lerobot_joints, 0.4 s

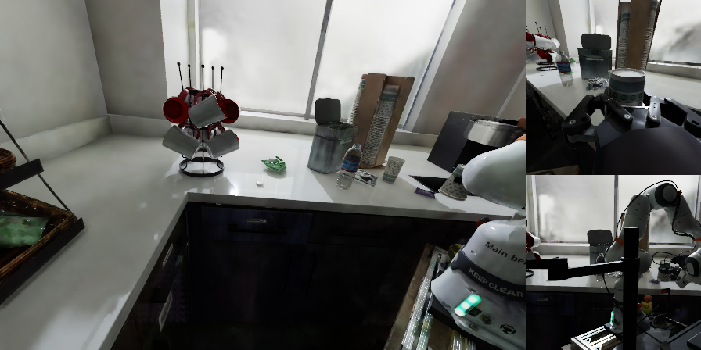R joints -88 17 -24 -141 80 81 20, 436 110 119, 15 99 -5, 99 -15 1, 72. Camera -655 160 392, 68 60 -42, 70 -71 11
{"j1.pos": -87.7, "j2.pos": 17.5, "j3.pos": -24.4, "j4.pos": -140.7, "j5.pos": 79.6, "j6.pos": 81.2, "j7.pos": 20.3, "grip.pos": 81}

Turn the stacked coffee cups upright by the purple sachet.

{"j1.pos": -89.5, "j2.pos": 18.6, "j3.pos": -24.8, "j4.pos": -138.7, "j5.pos": 82.7, "j6.pos": 78.8, "j7.pos": 24.2, "grip.pos": 80}
